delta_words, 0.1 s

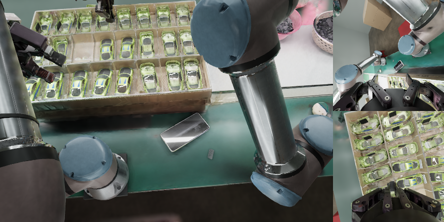R -214 590 698, 0 100 0, -16 0 -99, 15. L -240 410 318, 77 62 -16, -60 79 12, 87. Camera 788, -1 88 47, 100 1 0

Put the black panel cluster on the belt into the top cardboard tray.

R left 85 down 15 near 57 ccw 11 close 10 L right 0 tipaway 0
